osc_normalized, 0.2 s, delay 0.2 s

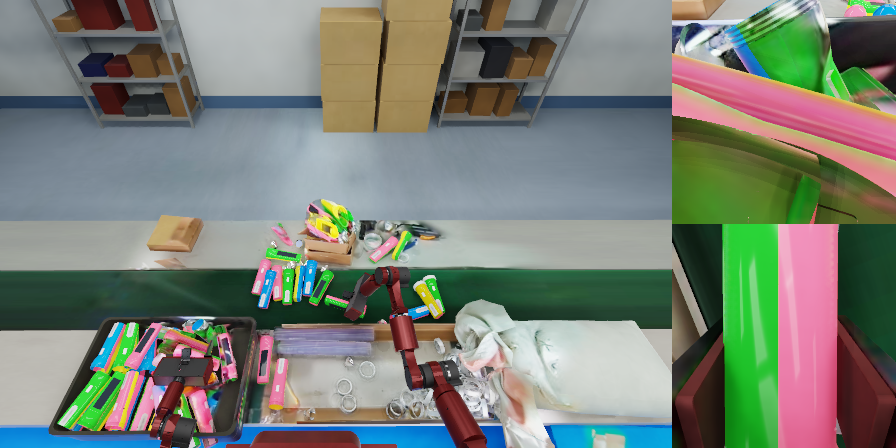R 639 -98 82, 15 34 -93, 93 -36 2, 30. L 465 430 130, 94 0 -35, -1 -100 -2, 92. Camera -55 -43 1267, 69 -1 -72, -1 -100 0

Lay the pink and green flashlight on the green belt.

[0.025, -0.011, -0.029, 0.000, 0.000, 0.000, 0.57, 0.000, 0.000, 0.000, 0.000, 0.000, 0.000, -0.99]
